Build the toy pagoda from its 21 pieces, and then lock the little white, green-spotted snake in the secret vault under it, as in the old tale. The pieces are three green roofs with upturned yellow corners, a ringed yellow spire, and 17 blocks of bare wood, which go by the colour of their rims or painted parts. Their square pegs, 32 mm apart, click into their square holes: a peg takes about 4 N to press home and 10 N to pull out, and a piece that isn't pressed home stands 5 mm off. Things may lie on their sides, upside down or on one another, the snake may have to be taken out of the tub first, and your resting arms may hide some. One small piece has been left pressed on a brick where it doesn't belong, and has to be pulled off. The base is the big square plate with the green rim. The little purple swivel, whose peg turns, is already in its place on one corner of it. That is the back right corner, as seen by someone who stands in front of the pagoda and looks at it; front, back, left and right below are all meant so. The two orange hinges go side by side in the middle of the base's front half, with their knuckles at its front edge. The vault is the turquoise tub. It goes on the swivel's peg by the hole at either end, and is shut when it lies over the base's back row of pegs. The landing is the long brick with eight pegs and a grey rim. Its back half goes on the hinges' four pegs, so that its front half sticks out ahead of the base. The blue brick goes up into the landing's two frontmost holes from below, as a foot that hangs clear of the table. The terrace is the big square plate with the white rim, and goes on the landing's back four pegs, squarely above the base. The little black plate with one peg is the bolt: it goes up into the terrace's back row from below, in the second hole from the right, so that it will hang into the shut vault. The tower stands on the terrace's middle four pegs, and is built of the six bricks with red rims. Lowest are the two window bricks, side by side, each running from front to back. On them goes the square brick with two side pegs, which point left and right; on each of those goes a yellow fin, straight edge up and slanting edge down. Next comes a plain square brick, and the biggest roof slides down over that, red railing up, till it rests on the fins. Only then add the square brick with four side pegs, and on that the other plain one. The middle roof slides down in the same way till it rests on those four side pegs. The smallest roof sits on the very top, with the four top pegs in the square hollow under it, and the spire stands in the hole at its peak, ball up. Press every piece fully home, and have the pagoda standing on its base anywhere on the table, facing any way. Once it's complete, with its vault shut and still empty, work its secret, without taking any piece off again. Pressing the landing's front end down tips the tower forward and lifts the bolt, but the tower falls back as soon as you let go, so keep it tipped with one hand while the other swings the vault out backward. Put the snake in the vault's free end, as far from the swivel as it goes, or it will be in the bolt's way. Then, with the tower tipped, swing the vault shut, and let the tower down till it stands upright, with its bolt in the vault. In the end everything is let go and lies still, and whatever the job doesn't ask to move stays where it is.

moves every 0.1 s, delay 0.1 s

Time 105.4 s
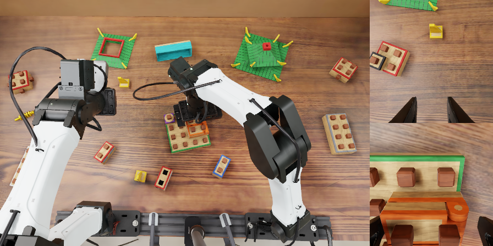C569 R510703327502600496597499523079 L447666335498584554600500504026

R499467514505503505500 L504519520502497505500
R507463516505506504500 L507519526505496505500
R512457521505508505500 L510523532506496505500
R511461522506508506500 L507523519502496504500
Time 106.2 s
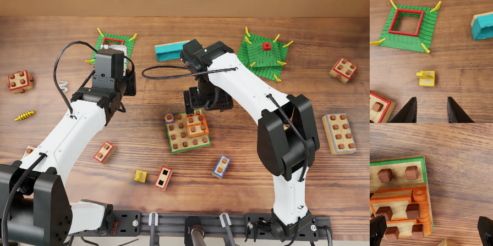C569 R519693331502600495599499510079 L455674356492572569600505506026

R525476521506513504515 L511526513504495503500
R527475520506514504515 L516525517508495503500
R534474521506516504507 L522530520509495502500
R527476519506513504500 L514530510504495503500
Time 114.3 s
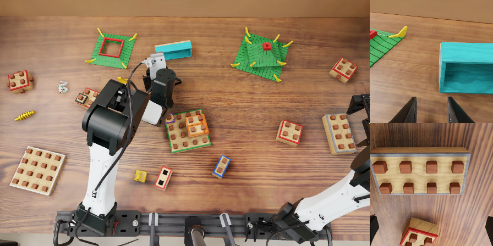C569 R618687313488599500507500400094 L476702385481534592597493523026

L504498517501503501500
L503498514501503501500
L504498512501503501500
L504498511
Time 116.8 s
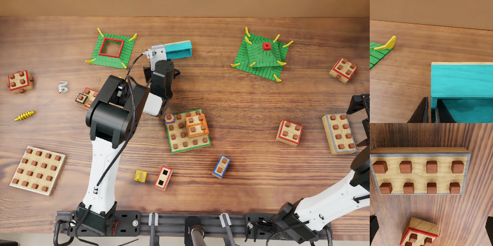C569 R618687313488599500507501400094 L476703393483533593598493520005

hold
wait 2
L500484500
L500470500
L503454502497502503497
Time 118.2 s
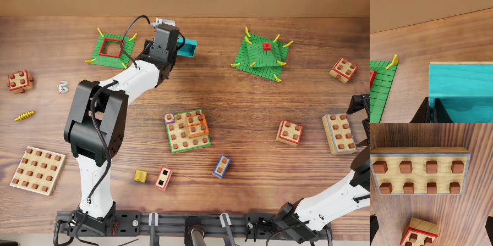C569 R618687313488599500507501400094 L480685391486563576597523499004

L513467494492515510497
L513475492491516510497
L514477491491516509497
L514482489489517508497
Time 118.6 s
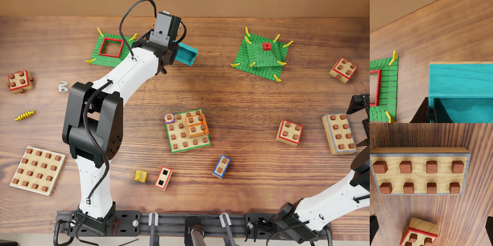C569 R618687313488599500507501400094 L481682387487574566592533481004

L514487487488517508497
L514490485488518508497
L514496483486518508497
L513498480485519508497
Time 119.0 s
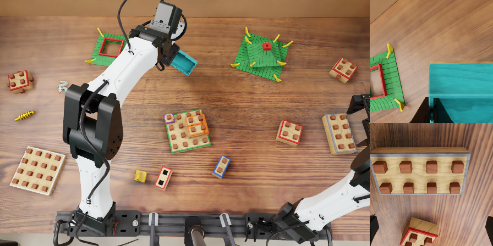C569 R618687313488599500507501400094 L481679380488584553584537461004

L513497480485519506497
L512494478485519505497
L512492476485519505497
L512490474485519504497
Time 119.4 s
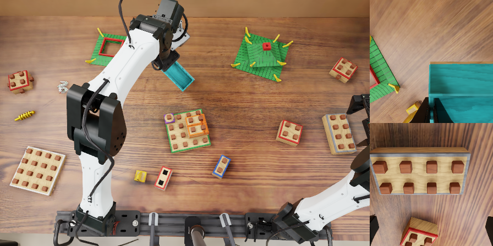C569 R618687313488599500507501400094 L481679370488593535572533439004

L511490473485519503497
L510490471484519502497
L508490470484519501497
L508496468484519500497
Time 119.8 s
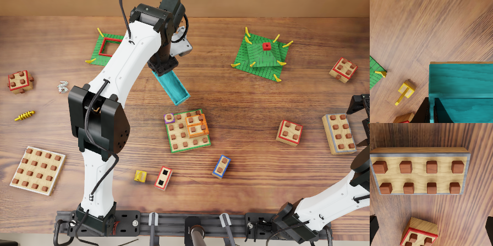C569 R618687313488599500507501400094 L480675359487598516559521422004

L508501467483519500497
L507509463482519499497
L507513463482519498497
L506512472487514498497
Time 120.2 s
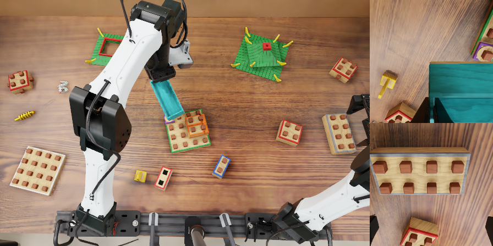C569 R618687313488599500507501400094 L480675348486599499545505411004

L504511470486513498497
L503509470487512498497
L502509468486512498497
L503505474490509498497
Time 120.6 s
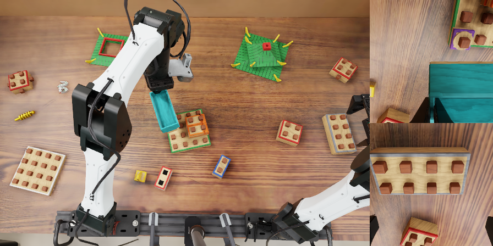C569 R618687313488599500507501400094 L479679340486598486534491407004

L505506483494507498497
L505507489497504498497
L505508492498503498497
L505508493499503499497
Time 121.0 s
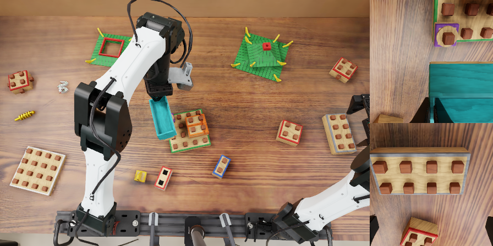C569 R618687313488599500507501400094 L479682336485597479530485406004

L504508493499503499497
L504508493
L504508493
L504507493
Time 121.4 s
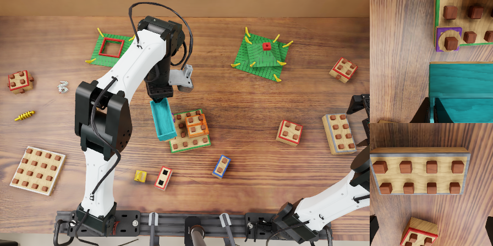C569 R618687313488599500507501400094 L479684336485597480529484405004

L504504493
L504502493
L504501493
L504502493
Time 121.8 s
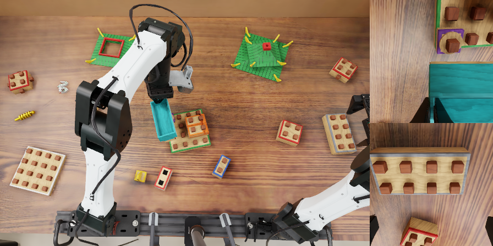C569 R618687313488599500507501400094 L479685336485597480529484405004

L504501493
L503501493
L504501493
L504501493
L504501493
L504501493
L503501493
L503499495
L502497498
L501496499
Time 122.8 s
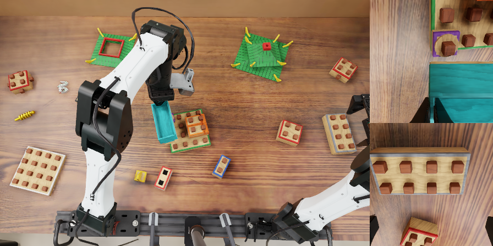C569 R618687313488599500507501400094 L479687335485596478528483405004

L501496499
L501496499
L501496499
L501497499
L501496499
L501496499
L501495500
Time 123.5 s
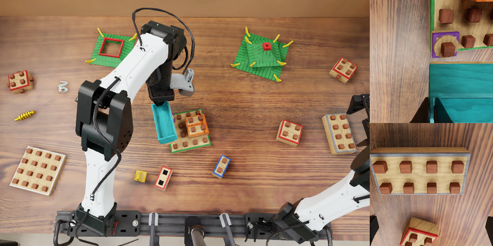C569 R618687313488599500507501400094 L480687335485596478527483405004

L500495500
L500495500
L500495500
L500495500
L502498500502500496497
L504501500503500493497
L504503499502500492497
L503503498501500493497
L502504497500500495497
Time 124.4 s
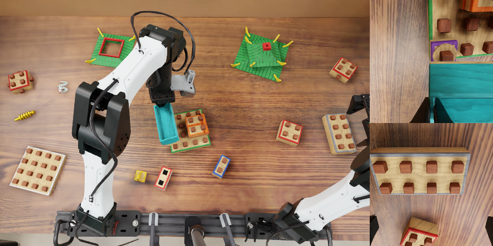C569 R618687313488599500507501400094 L481689334491598481525483405004

L501504498500499497497
L500503499
hold
L499498501
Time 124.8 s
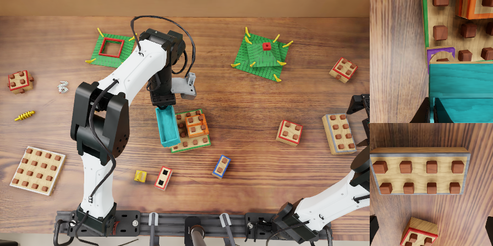C569 R618687313488599500507501400094 L482691333493598480524482405004

L499497501
L499497501
L499498501
L499497501
L498497501
L498497501
L499498501
L499498501
L498497501
L498497501
L498497501
L499497501
L499497501
L498498501
L498498501
L498498501
L498498501
L498498501
L498498501
L498498501
L498498501
L498498501
L498498501
L498499501
hold
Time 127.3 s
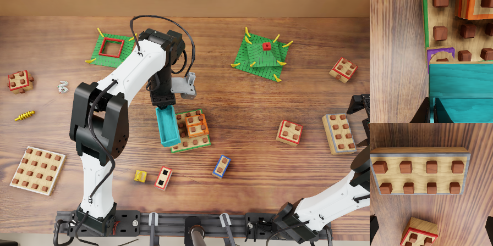C569 R618687313488599500507501400094 L482690333494598481524483405004

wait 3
L500502500
L499503501
L498504501
L498504501501500500497
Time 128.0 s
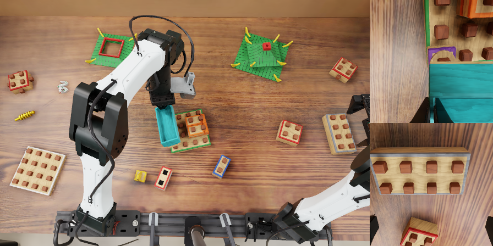C569 R618687313488599500507501400094 L482691334494598481525483405004

L499504501
L499502500
L499502500
hold
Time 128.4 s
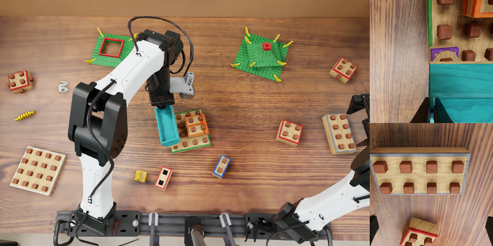C569 R618687313488599500507501400094 L482691334495598482525483405004

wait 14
L499502500
L499502500
L499502500
hold
L499502500
hold
hold
hold
hold
L500502500
L499502500
L499503501
L499503500
L500503500
L499503500
L499503500
L499503500
L499503500
L500503500
L500503500
L499503500
L500503501
L500503500
L499503501
L500503501
L500503501
L500503501
L500503501
L500503501
L500503501
L500503501
L500503501
L500503500
L500503500
L500503500
L500503500
L500503500
L500503500
L500503500
L500503500
L500503500
L500503500
L500503500
L500503500
L503503499
L505503497
L506503497
L506502497
L505502497500500499497
L506502497
L505502497
L505502497
L505502497
L505502497
L505502497
L505502497
L505502497
L505502497
L505502497
L505502497
L508501496
L511500495499500498497
L511500495
L511500496
L511500496
L511500496
L511500496
L511500496
L511500496
L511500496
L511500496
L511500496
L511500496
L512500495
L514500494499500497497
L514500494499500497497
L513500494499500497497
L513500494499500497497
L513500494498500497497
L514500494499500497497
L514500494499500497497
L513500494499500497497
L513500494499500497497
L514500494499500497497
L513500494499500497497
L513496494498500497497
L513492494498500497497
L513492494503500504497
L512492496507500510497
L510491496510499516497
L508492496511498519497
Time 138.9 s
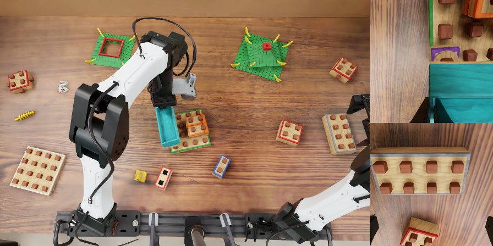C569 R618687313488599500507501400094 L482691334488598486525489404004

L506493496509497513497
L505494497506497507497
L503495497503497502497
L503496497
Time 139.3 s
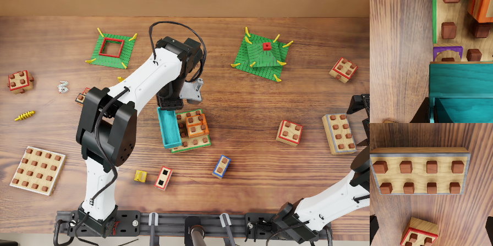C569 R618687313488599500507501400094 L483690333475597494525500403004

L504496497
L504496497
L504496497
L504496497
L504493498503499499497
L504490499504499499497
L504490499504499499497
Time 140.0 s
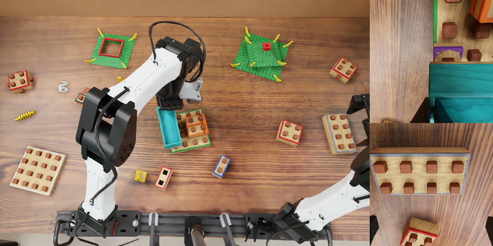C569 R618687313488599500507501400094 L483690333475597494526501403004

L504490499504499499497
L504491499503499499497
L504493498503499499497
L504495498
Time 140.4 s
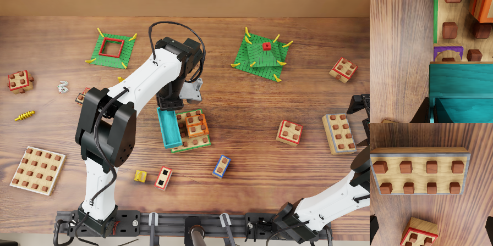C569 R618687313488599500507501400094 L483690333475597494526501404004

L504496498502500500497
L504496498
L504496499
L504496499
L504496499
L504496499
L504496499
L504496499
L504496499
L504497498
L504498498
L504499498501500500497
L504500498
L504500498
L504500498
L504500498
L504500498
L504500498
L504500498
L504500498
L504500498
L504500498
L504500498
L504500498
L504500498
L504500498
L504500498
L504500498
L504500498
L504500498
L504500498
L504500498
L504500498
L504500498
L504500498
L504500498
L504500498
L504500498
L504500498
L504500498
L504500498
L504500498
L504500498
L504500498
L504500498
L504500498
L504500498
L504500498
L504500498
L504500498
L504500498
L504500498
L504500498
L504500498
L504500498
L504500498
L504500498
L504499498
L504499498
L504499498
L504499498
L504500498
L504502498500500500497
L504503498
L504504498499500501497
L503505497
L504506498
L503512495497499502497
L502518493495499502497
L502517493495499502497
L502522491494499503497
L501525490493499503497
L501528489492499503497
L501528489492499503497
L500530488491499504497
L500533487491499504497
L499536486490499505497
L499538485489499505497
L499538486489499505497
L499538486489499505497
L499538485489499505497
L499538485489499505497
L499538485489499505497
L499538486489499505497
L499538486489499505497
L499538485489499505497
L499537485489499505497
L499525489492499504497
L499512493495499502497
L500500497497500501497
L501488500500500499497
L501491501497500495497
L500493503495500490497
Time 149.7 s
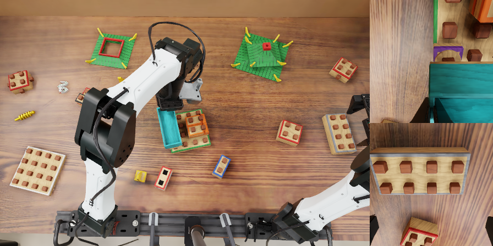C569 R618687313488599500507501400094 L483690333475597494526501404004

L500493505495500488497
L502494504494501485497
L504495504493502484497
L505495503493503485497
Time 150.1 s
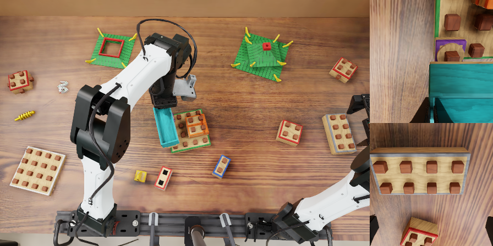C569 R618687313488599500507501400094 L480691334484598487528492404004

L507494502496503489497
L510493501498503492497
L511492500499502494497
L511492500499501494497
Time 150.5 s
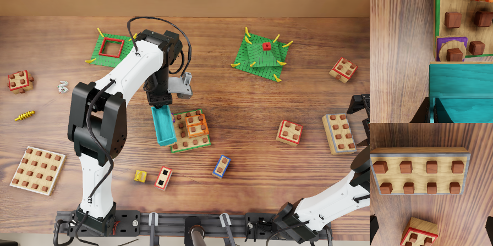C569 R618687313488599500507501400094 L479691335490598483527486405004

L511492500499501494497
L511492500499501495497
L511492500500501495497
L510492500500500495497
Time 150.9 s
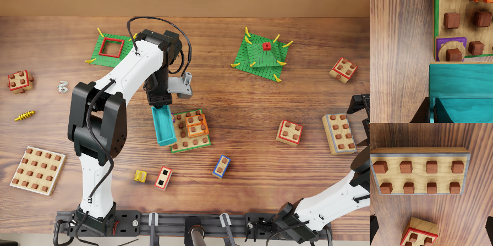C569 R618687313488599500507501400094 L479691335490598483526486404004

L510492500500500495497
L510492500500500495497
L510492500500500495497
L510492500500500495497
L510492500500500496497
L507493501
L503495501
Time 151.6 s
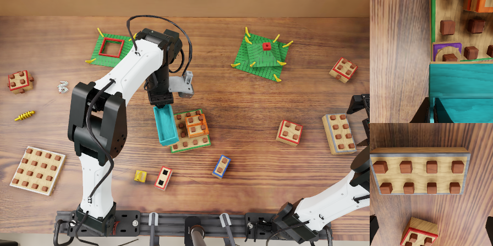C569 R618687313488599500507501400094 L481690335494598482526484405004

L501496501
L500496501
L500497501
L500497501
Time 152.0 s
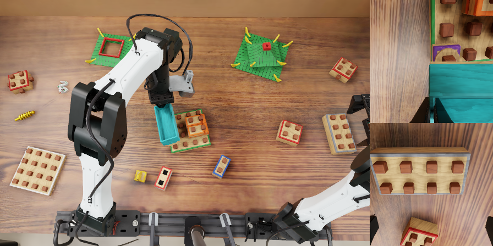C569 R618687313488599500507501400094 L481690335495598482526484405004

L500497500
L500497500
L500497500
L500497500
L500497501
L500497501
L500498501
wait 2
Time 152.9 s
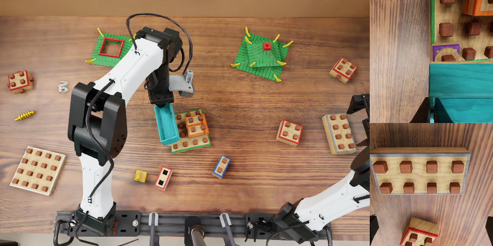C569 R618687313488599500507501400094 L481690335495598482526484405004

L500501501
L501503500
L501504500
L501506499
L501506498
L501505497
L500505496
L500505496
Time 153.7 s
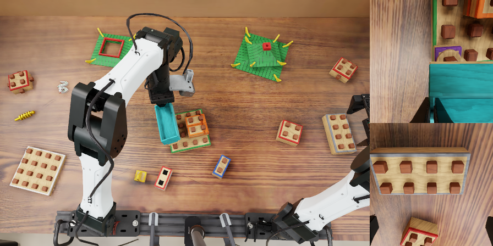C569 R618687313488599500507501400094 L482690335495598483526484405004

L500505496
L500505496
L500505496
L499505496
L498504497
L498503499
L499501500
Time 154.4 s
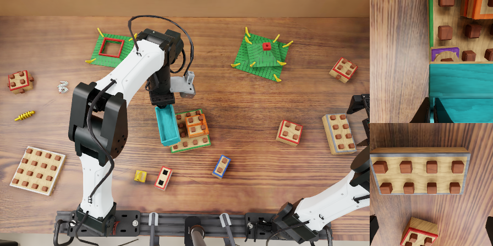C569 R618687313488599500507501400094 L482691334495598482525484405004

L498501500
L499501500
L498501500
L498501500
L498501500
hold
L498501500
L499502500
L499501500
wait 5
L499501500
L499502500
L499503499500501500497
L499503499
L499502499
L499502499
L499502499
L499502499
L499502499
L499502499
L499502499
L499502499
L499502499
L499503499
L499503499
L499503500
L499503499
L499503499
L499503499
L499503499
L499503499
L499503499
L499503499
L499503499
L499503499
L499503499
L499503499
L499504499
L499504500
L499504499
L499504499
L499504499
L499504499
L499504499
L499504499
L499504499
L499504499
L499504500
L499504499
L499504500
L499504500
L499504500
L499504500
L499504500
L499504500
L499504500
L499504500
L499504500
L500503499
L502503498
L503502497
L504502496
L505501496
L506500496500501499497
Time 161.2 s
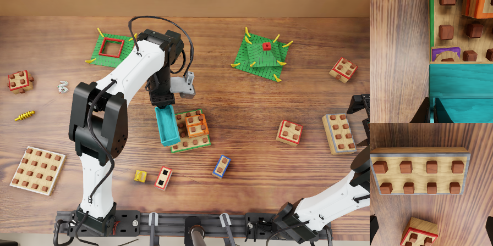C569 R618687313488599500507501400094 L482691334494598482526484405004

L507500496
L507499495500501497497
L507499496500501497497
L507499495499501497497
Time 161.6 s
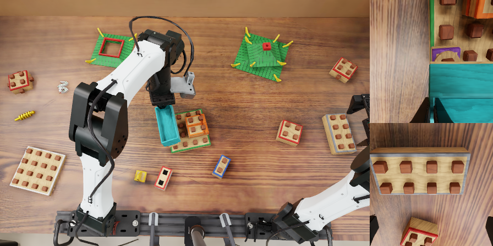C569 R618687313488599500507501400094 L482691334494598482526485405004

L507499495499501497497
L507499496499501497497
L508499496499501497497
L508499496499501497497
L507499496499501497497
L507499496499501497497
L507499496499501497497
L507499496499501497497
L509499495499501497497
L511499494499501496497
L510499494499501496497
L510499494499501496497
L510499494499501496497
L510499494499501496497
L510499494499501496497
L510499494499501496497
L510499494499501496497
L510499494499501496497
L510499494499501496497
L510499494499501496497
L512499493498501496497
L513499492498501495497
L513499493498501495497
L513499493498501495497
L513499493498501495497
L513499493498501495497
L513499493498501495497
L513499493498501495497
L513499493498501495497
L513499493498501495497
L513499493498501495497
L513499493498501495497
L513495493498501495497
L513491493498501495497
L512491494503501502497
L511491495507501509497
L507492497510500515497
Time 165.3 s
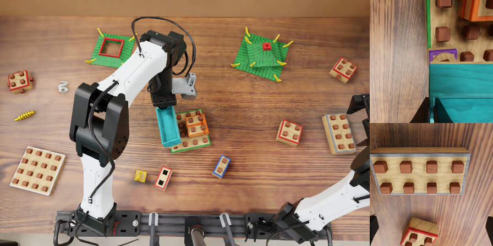C569 R618687313488599500507501400094 L483691333491598483525486404004

L504492498512498517497
L502493498509498511497
L501494498506497506497
L500495499503497501497
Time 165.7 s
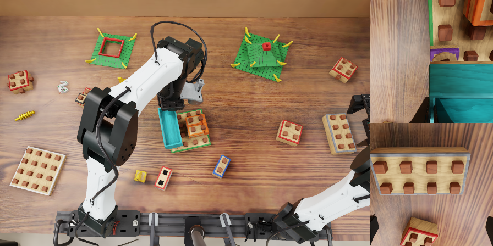C569 R618687313488599500507501400094 L484690333475596493525500403004

L500496499
L500496499
L500496499
L500496499
